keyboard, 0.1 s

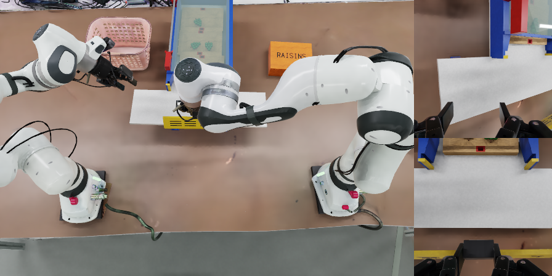R -47 988 503, 2 99 15, 100 -1 -2, 41. L -315 1000 627, 53 85 -2, 85 -53 -3, 66. Camera 1267, -1 93 38, 100 1 0

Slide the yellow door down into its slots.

R> r2 w15 i2 x40 L> x1
